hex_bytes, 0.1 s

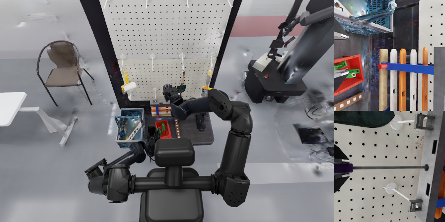R -7 821 752, -24 38 89, -97 1 -26, 15. L -107 1108 590, -4 50 87, 100 0 5, 47. Camera 1342, -1 82 57, 100 1 0

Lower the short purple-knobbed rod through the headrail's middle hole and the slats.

8277F48137FE803811E408008008008008008008C8
